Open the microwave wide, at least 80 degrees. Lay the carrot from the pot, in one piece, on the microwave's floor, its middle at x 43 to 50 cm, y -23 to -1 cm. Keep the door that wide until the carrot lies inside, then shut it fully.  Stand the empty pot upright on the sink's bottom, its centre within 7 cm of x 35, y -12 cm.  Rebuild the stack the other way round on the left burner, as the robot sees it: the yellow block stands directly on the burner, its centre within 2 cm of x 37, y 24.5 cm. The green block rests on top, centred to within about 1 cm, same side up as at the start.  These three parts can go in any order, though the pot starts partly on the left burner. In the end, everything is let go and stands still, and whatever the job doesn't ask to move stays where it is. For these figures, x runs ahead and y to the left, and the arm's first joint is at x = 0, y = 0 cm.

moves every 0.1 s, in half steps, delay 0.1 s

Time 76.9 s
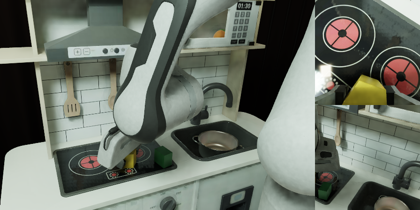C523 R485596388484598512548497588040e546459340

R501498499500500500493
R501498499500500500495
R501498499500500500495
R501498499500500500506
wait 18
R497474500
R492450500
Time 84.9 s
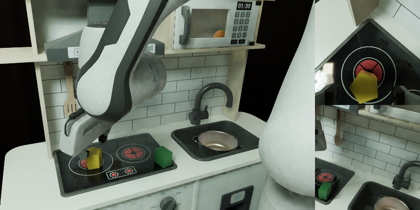C523 R467587386486599510540497592057e545459338

R603486507493532498495
R590498508493530498495
R587500508493534498500
R586500510492536500505
R576498508492532500500
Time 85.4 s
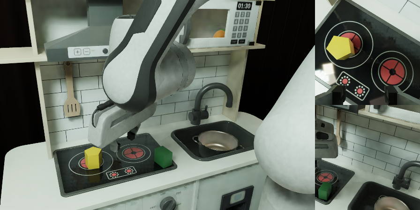C523 R485585388491599508556498583047e556458329

R573496508493530501500
R565494508494528500500
R556494505496526501500
R547494506496522501500
R534494504497518503500
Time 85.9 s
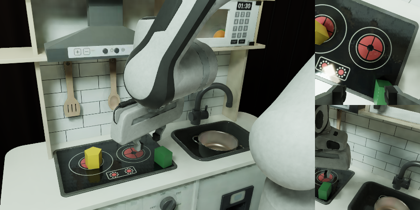C523 R499585389496600506570498572047e561458324

R528494504497514503500
R523494504497512503500
R520494503497510503500
R517494503498510504500
R515494505498510504500
